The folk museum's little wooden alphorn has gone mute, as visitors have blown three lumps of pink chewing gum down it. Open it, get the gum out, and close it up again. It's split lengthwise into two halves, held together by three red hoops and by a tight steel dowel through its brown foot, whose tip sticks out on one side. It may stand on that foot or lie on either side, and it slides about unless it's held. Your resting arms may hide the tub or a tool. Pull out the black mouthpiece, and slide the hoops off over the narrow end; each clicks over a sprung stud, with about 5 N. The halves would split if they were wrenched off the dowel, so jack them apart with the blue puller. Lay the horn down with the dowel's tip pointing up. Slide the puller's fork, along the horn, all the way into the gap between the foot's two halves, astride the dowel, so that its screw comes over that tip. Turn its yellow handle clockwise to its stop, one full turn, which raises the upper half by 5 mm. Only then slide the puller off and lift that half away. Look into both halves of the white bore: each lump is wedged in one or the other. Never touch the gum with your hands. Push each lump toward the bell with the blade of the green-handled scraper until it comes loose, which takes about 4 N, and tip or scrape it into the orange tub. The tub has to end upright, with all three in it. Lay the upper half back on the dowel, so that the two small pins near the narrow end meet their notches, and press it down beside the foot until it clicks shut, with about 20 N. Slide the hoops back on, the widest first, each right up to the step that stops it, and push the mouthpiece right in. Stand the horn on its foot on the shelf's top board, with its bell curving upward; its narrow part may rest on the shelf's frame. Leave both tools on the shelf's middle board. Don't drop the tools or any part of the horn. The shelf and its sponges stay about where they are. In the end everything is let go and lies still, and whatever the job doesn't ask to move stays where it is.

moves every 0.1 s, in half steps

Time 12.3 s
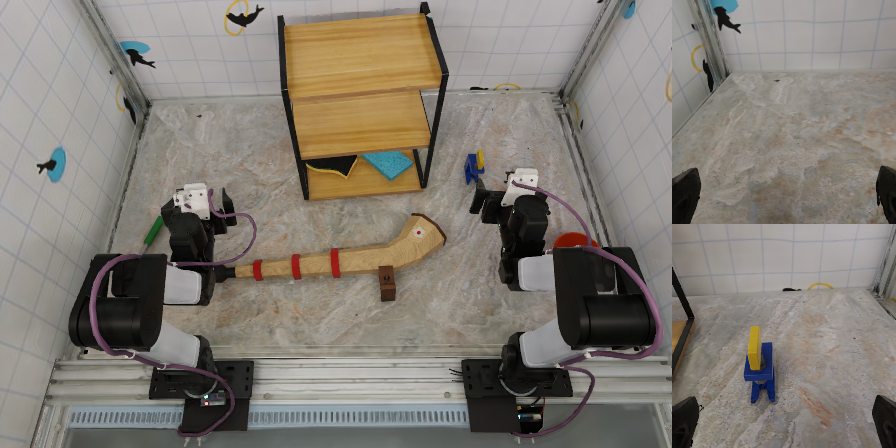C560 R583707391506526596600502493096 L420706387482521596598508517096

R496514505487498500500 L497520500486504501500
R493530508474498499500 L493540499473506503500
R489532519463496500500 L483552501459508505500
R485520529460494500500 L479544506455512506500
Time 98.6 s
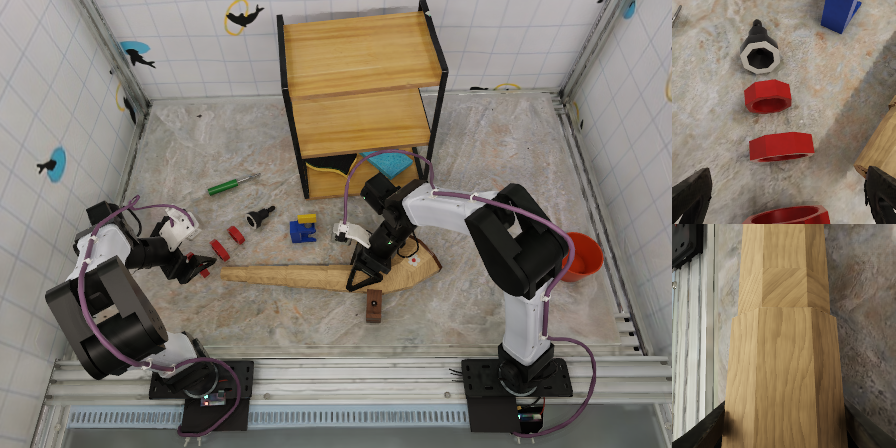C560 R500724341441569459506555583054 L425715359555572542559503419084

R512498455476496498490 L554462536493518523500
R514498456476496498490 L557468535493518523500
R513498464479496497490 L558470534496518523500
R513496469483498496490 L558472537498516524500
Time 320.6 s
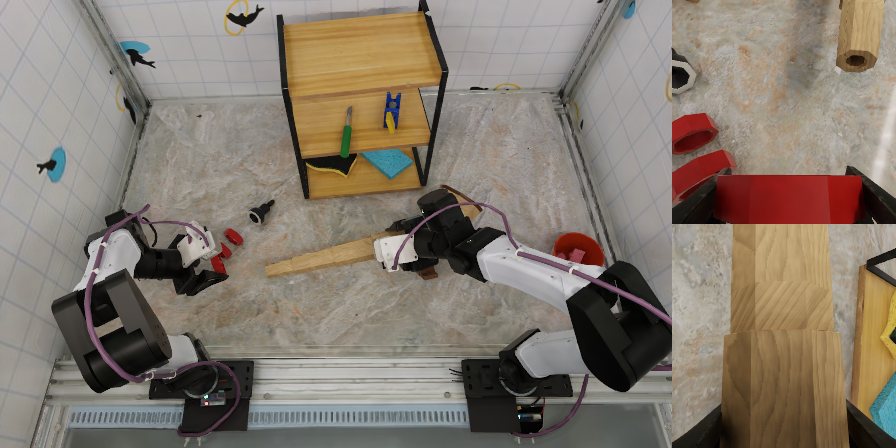C560 R522716360444572541481441578054 L436715347565571529540501408061

R480426530535490517490 L547466498498512496500
R476428525531490519490 L544468501500510497500
R478430523530492518490 L536470504500508497500
R479432524530492518490 L521474510
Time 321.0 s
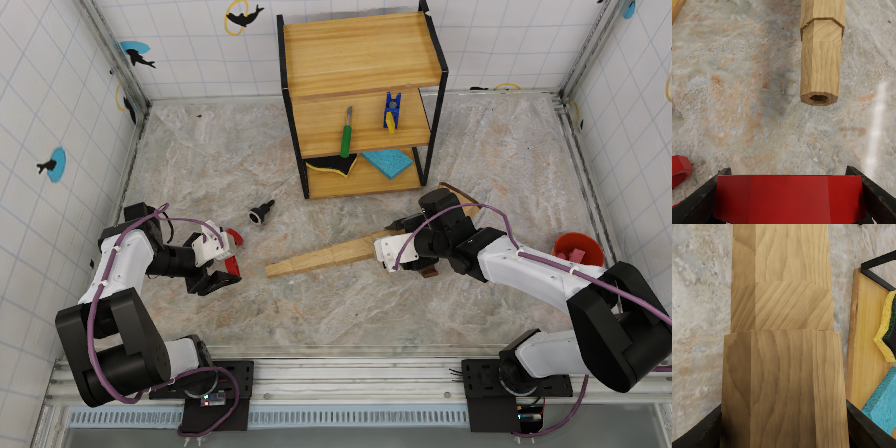C560 R521715361443571542480439577054 L444712344568570522532499405061

R480432523528492516490 L515476510501502498500
R480438523525494516490 L514476512504502498500
R483454520518496513490 L515476513506504500500
R488472516513498509490 L512476513506504500500
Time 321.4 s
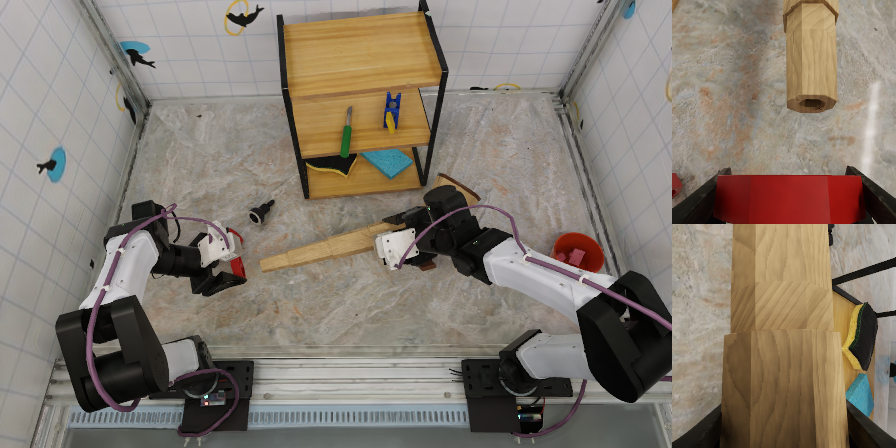C560 R520708362438563546482431570054 L447711343569570519528499404061

R494484510507500504490 L511476515506504500500
R496490507 L511476515506504500500
R499496504 L513476516507504501500
R499496504 L507478516507500501500
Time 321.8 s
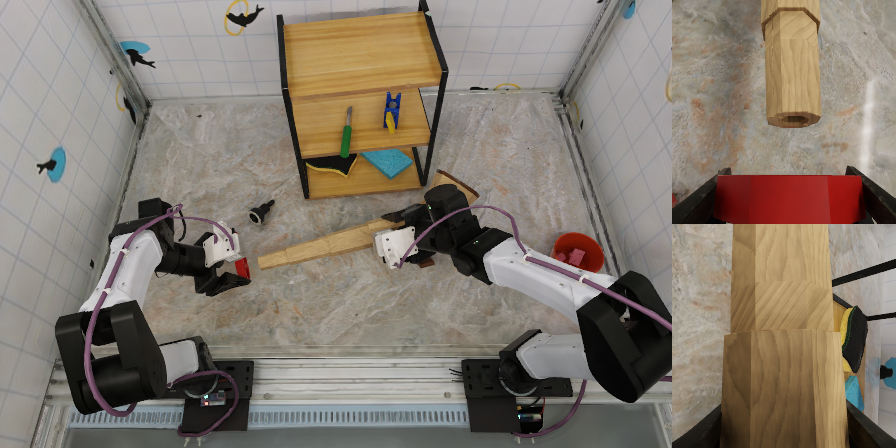C560 R519707363437561547482429568054 L450710342569570517524499403061

R500498503 L502480520506498500500
L496482520506496500500
L496484520506498500500
L496484520506498500500
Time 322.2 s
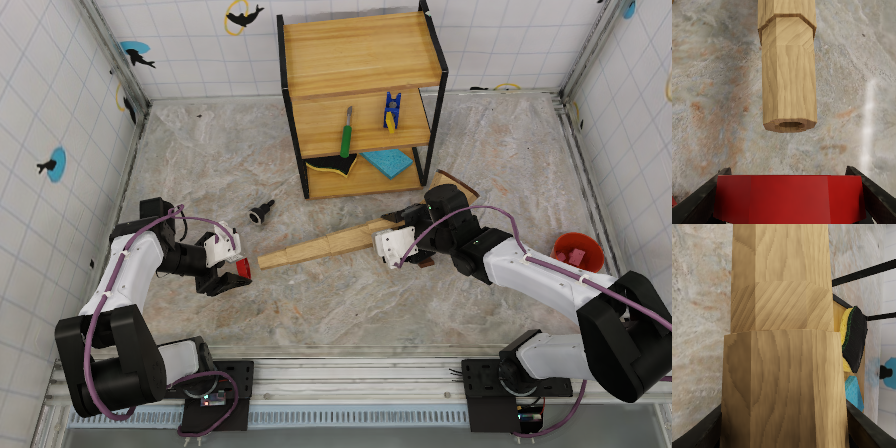C560 R519707363437561547482429568054 L450709342569570517524500403061

L496484520506498500500
L496488517
L498494511
L498500506
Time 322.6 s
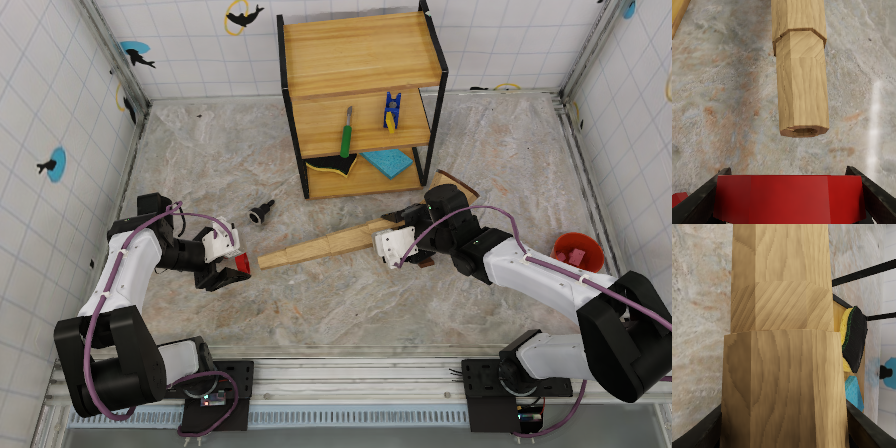C560 R519707363437561547482429568054 L450707344569569519525502403061

L499502504
L499502504
hold
hold
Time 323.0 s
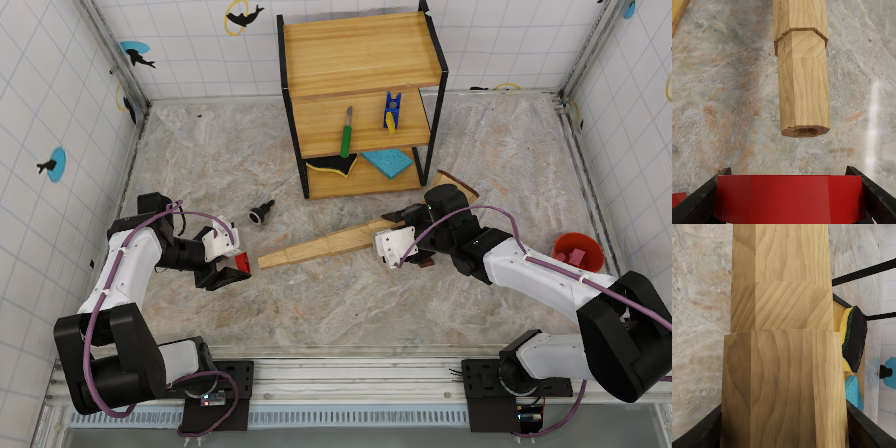C560 R519707363437561547482429568054 L450707344570569519525501403061

hold
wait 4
L500502500
L500504497500500500500
L501508493
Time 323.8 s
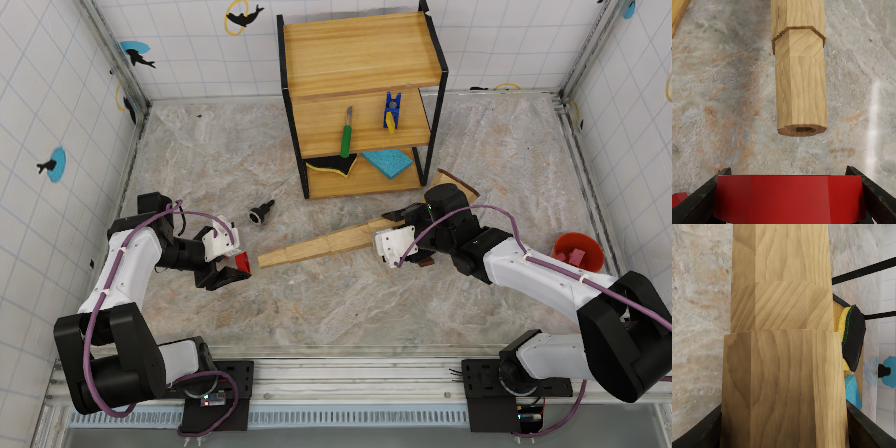C560 R519707364437561548482429568054 L450707345569569519525501403061

L502510489496500499500
L503512487
L505514485
L505514485
L505514485
L503514484
L503514484
L509514489494498500500
L516514493494496500500
L524508500497494503500
L529504506502494504500
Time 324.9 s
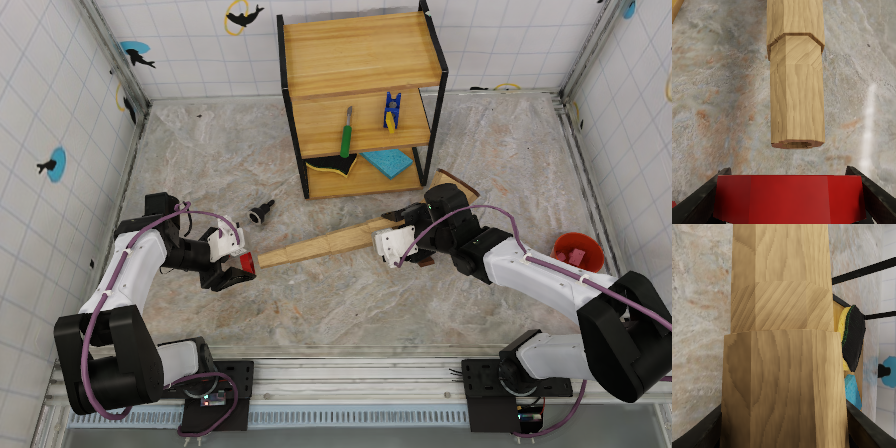C560 R519707364437561548482429568054 L453708344570569518525499403061

L529502509503492505500
L526506509502492507500
L526506512502492507500
L528506513502492510500
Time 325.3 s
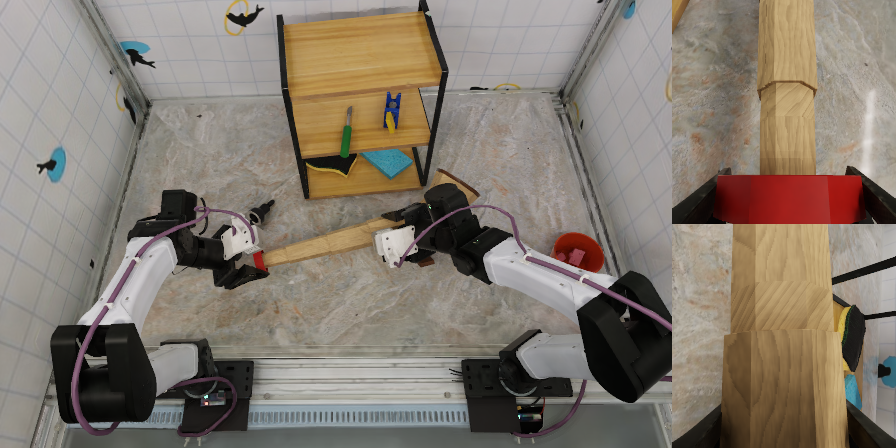C560 R519707364437561548483429568054 L459707345571568517525499403061

L529504515502492510500
L530504518503490508500
L530504520502490510500
L530504523502488513500
